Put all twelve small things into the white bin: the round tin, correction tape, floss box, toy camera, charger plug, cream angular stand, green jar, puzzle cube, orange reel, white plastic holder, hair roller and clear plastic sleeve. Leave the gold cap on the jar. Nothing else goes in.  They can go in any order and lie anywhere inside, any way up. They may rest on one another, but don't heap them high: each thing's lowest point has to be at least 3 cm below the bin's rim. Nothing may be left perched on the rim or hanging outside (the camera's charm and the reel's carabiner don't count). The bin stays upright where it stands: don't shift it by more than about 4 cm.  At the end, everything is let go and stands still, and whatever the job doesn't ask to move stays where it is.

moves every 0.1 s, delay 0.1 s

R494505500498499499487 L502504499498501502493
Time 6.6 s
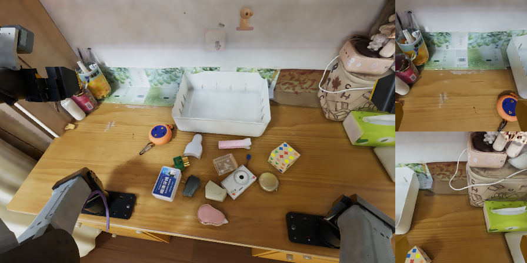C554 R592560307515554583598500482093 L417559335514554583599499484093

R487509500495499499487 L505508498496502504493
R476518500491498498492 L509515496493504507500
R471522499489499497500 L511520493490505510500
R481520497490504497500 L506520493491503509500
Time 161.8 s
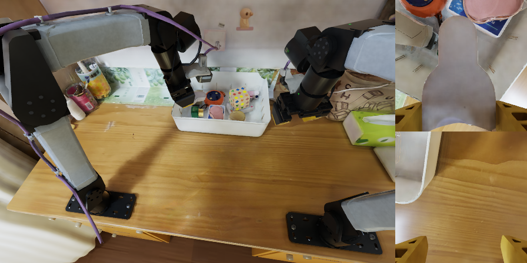C554 R560604327503599516600496509059 L485601356513599512528508404054

L500499515493532499490
L500502514493531499490
L500510508493527499490
L501515503493522498490
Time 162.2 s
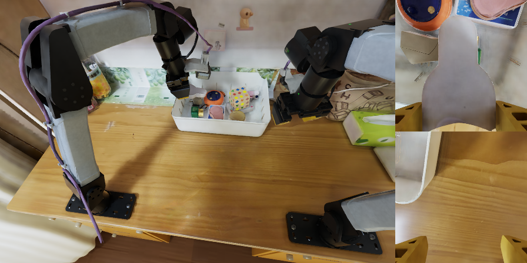C554 R560604327503599516600496509059 L484603364513599506504505400054

L502515498494517498490
L503512496495511498490
L505510495496507497490
L505511494497504497490
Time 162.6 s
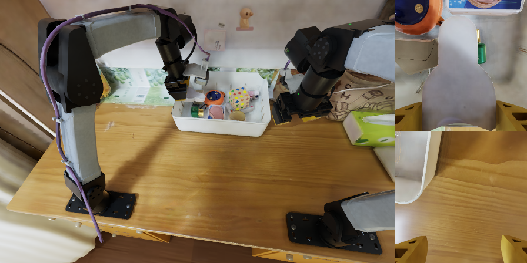C554 R560604327503599516600496509059 L483609367513599500486501401054

L504512494497502497490
L504511495497501497490
L506505497498501497490
L506505497498501497490
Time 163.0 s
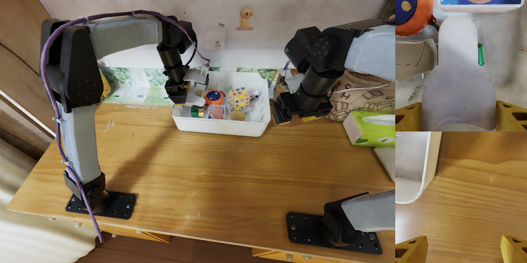C554 R560604327503599516600496509059 L483612366512599498484500401054

L505506497497500497490
L504509495497500498490
L504507495497500498490
L504505495496500498490
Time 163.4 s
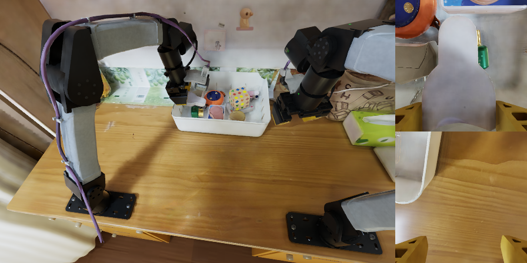C554 R560604327503599516600496509059 L483614367513599499483502401054

L505502496497500498490
L504502495497500498490
L504501496497500498490
L504501495497500498490
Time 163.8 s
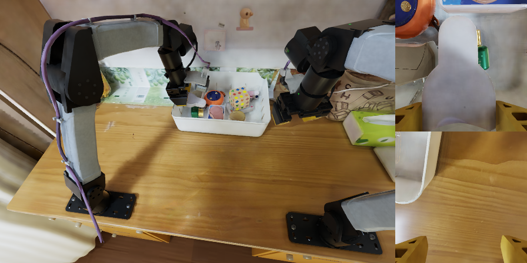C554 R560604327503599516600496509059 L483615367513599499483501401054

L504501495497500498490
L504501495497500498490
L504501495496500498490
L504501494496500498490
L504501495496500498490
L504500495497500498490
L504500495497500498490
L504500495497500498490
L504500495497500498490
L504500495497500498490
L504500495497500498490
L503501496497500498490
L502501497
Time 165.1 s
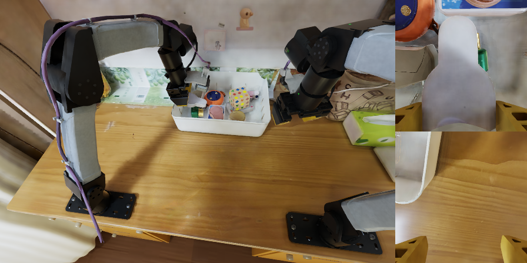C554 R560604327503599516600496509059 L484615366515599498483501401054

L501501497
L500501498
L500500498
L500500498
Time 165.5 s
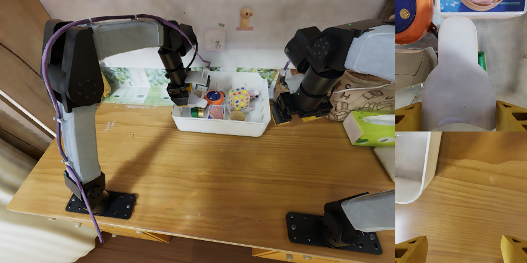C554 R560604327503599516600496509059 L485615366515599497483500401054

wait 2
L499500498499500501514
L499500498499500501513
L499500498499500501512
hold
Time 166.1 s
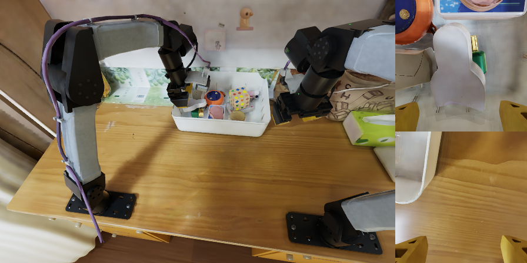C554 R560604327503599516600496509059 L485615366516599497483500401065

hold
hold
L499491498
L499483499
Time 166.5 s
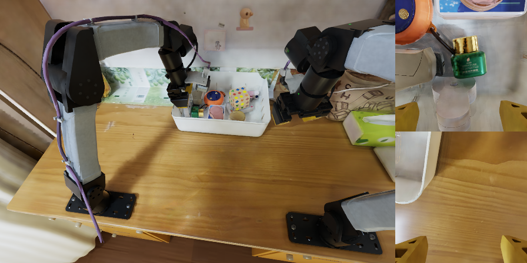C554 R560604327503599516600496509059 L484615366515599497483499401065

L493468496501498501500
L486457492502496501500
L473462483503493503500
L462462479505489504500
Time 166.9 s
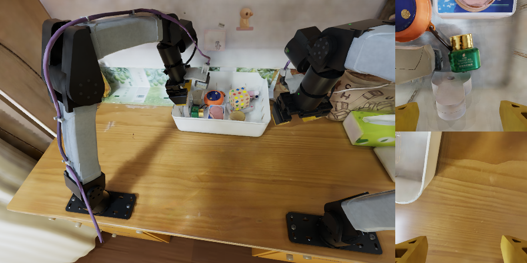C554 R560604327503599516600496509059 L483610364514599495484497401065

L455465477508487504500
L462475483507489505500
L463485484507489505500
L462491484508488506500
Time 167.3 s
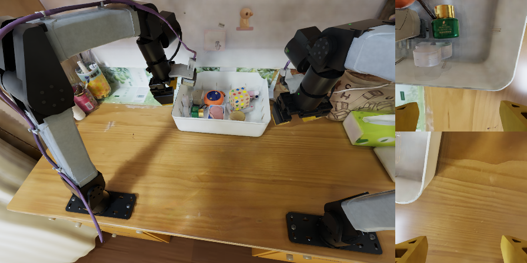C554 R560604327503599516600496509059 L473602358512599499493500400065

L455492481509486506500
L467487492511489503500
L470486496513489502500
L472491496512489502500
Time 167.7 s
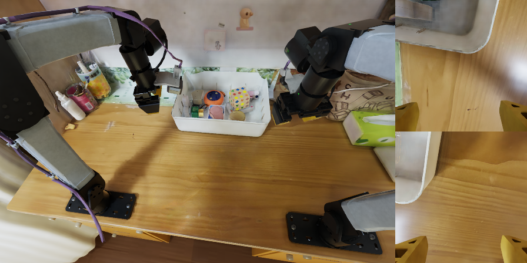C554 R560604327503599516600496509059 L462602350507600501502501400065

L470495493511489503500
L476493497511491502500
L480493501511492502500
L482494502510493502500
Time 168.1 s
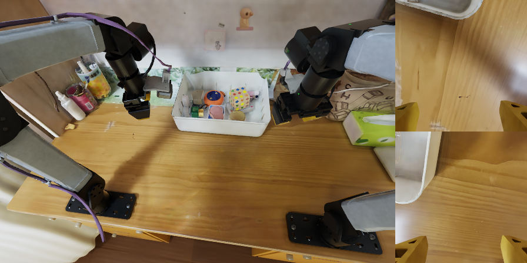C554 R560604327503599516600496509059 L454602346504600505510504401065

L483496501510493502500
L484495502510494501500
L486494503510495501500
L489493505509495501500
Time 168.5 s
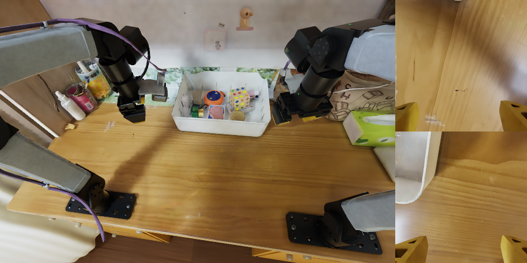C554 R560604327503599516600496509059 L450603344502600507514507401065

L490494505509495501500
L489495504509495501500
L487495502509495501500
L489494504509496501500
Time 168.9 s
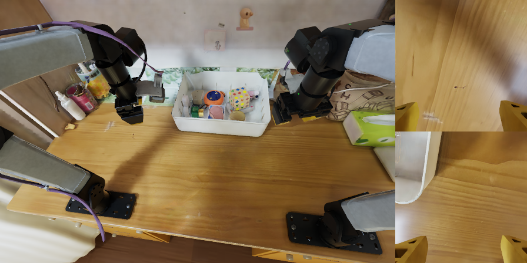C554 R560604327503599516600496509059 L448603343502600508516508402065

L492493506508496501500
L494494507508497501500
L494494507508497501500
L495494507508497501500
L495494507507497500500
L495494506507497500500
L495494506507497500500
L496494506507498500500
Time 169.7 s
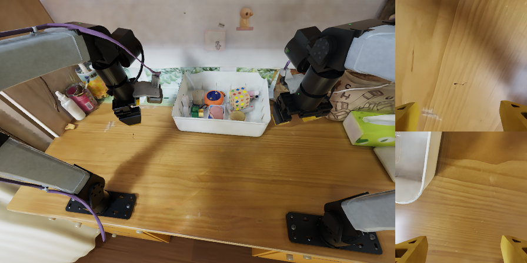C554 R560604327503599516600496509059 L447603343501600509517509402065

L496494506507498500500
L496494506507498500500
L496494506507498500500
L496494506507498500500
L496495506507498501500
L497497504505498501500
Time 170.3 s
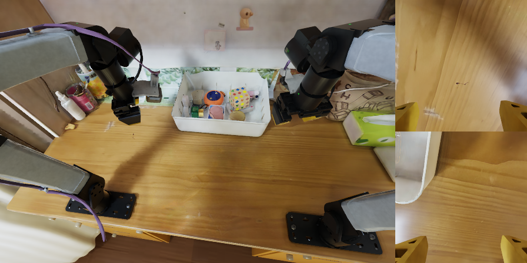C554 R560604327503599516600496509059 L447602343502599513518512402065

L498499503503499501500
L499500502
hold
hold
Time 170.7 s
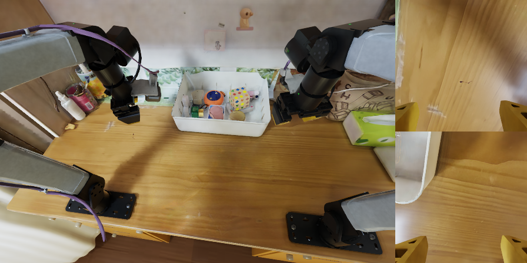C554 R560604327503599516600496509059 L446601344501599515519515403065

hold
hold
hold
hold
hold
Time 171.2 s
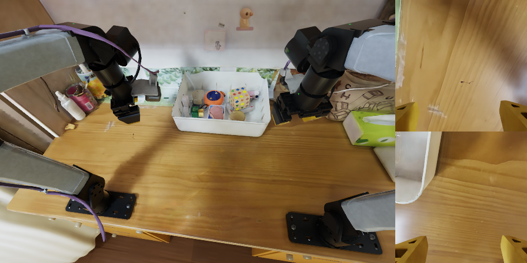C554 R560604327503599516600496509059 L446601344501599516519515403065

hold
hold
hold
hold
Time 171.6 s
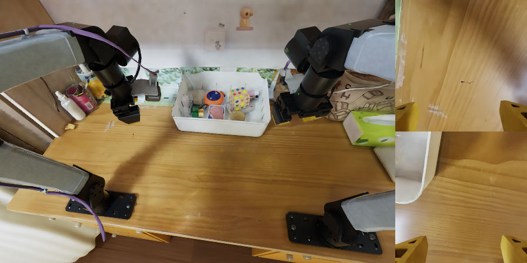C554 R560604327503599516600496509059 L446601344501599516519515403065

hold
hold
hold
hold
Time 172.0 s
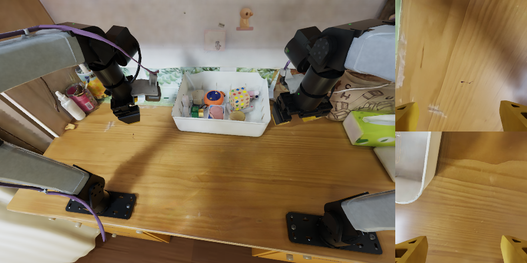C554 R560604327503599516600496509059 L446601344501599516519515403065

done
